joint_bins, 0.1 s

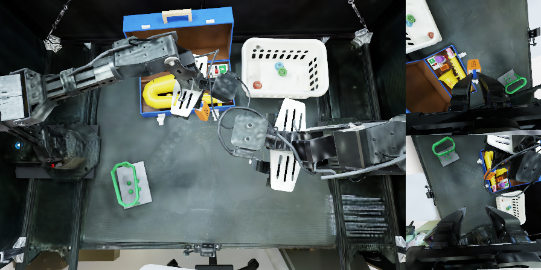R joints 15 -9 -12 -16 90 24, -45 -104 359, 19 38 -91, 97 -20 12, 50. L joints 15 13 -19 -10 85 31, 87 20 246, -11 -21 -97, -95 30 5, 8. Camera -136 -5 860, 22 2 -98, -1 -100 -2

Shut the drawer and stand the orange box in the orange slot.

128 128 128 128 128 128 213 130 134 123 130 130 125 0
